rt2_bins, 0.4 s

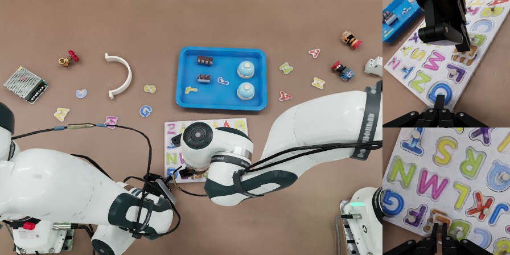R 116 30 33, 0 0 -100, 47 -88 0, 8. L 90 133 22, 62 -36 -70, -74 -57 -36, 0. Camera -110 23 1043, 35 3 -93, 1 -100 -3

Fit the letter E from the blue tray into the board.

0 128 130 126 128 128 128 255 128 128 128 128 128 128 254
